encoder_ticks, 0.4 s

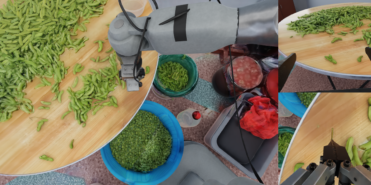R joints 52 62 -100 78 32 15 -70, 511 -135 812, -9 10 -99, 64 77 2, 1. L joints 99 -64 -72 -133 -39 32 25, 418 351 906, 93 -21 -29, -22 -98 0, 100. Camera 356 -15 1517, 16 -16 -97, -70 -71 1
2640,2752,909,2938,2410,2215,1250,1,3176,1318,1230,535,1610,2411,2334,100

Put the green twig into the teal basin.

2677,2577,859,2962,2422,2208,1238,0,3176,1318,1230,535,1610,2411,2334,100
